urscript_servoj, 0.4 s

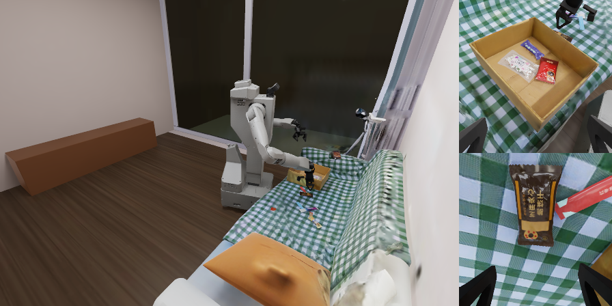R joints -42 -56 75 94 65 38 49, 531 -287 86, 18 0 -98, 0 100 0, 75. L joints -15 49 0 -125 26 38 47, 427 193 323, 34 -75 -57, -88 -46 9, 89. Torso joints -545. Base. Camera 314 -1976 1154, -26 86 -43, 96 29 0
servoj([-0.7355, -0.9822, 1.3119, 1.6357, 1.1391, 0.6601, 0.8485]) # right
rq_move(42) # right
servoj([-0.2606, 0.8490, 0.0017, -2.1756, 0.4491, 0.6701, 0.8241]) # left
rq_move(3) # left
set_torso([-0.545])
set_base([0.000, 0.000, 0.0000])

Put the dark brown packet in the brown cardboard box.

servoj([-0.7343, -0.9680, 1.3202, 1.5872, 1.1739, 0.6437, 0.7981]) # right
